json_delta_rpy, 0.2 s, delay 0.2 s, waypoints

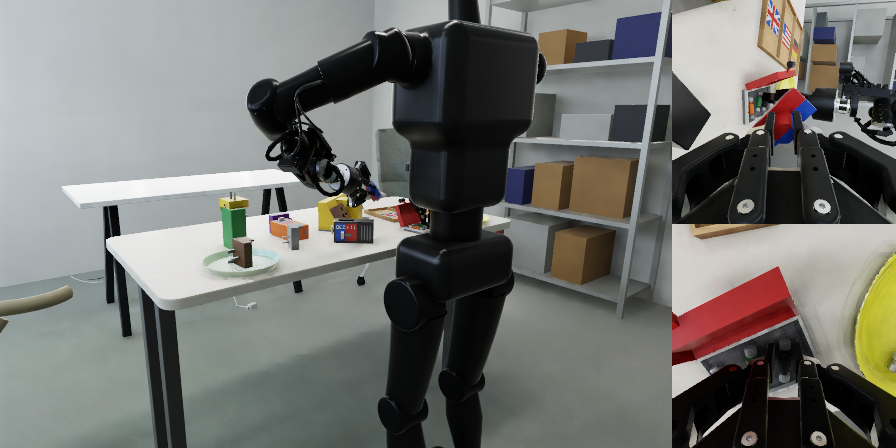R 303 -237 21, 0 0 -100, -25 -97 0, 22. L 292 18 152, 27 -90 -34, 10 -33 94, 19. Camera -728 878 369, 79 -57 -23, -59 -81 0

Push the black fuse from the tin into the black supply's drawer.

{"right": {"position": {"x": 0.4, "y": -0.8, "z": -1.1}, "rotation": {"roll": -0.1, "pitch": -0.1, "yaw": 0.0}, "grip": 0.00}, "left": {"position": {"x": -0.5, "y": -0.5, "z": -0.3}, "rotation": {"roll": -0.1, "pitch": 0.3, "yaw": 0.5}, "grip": 0.00}}
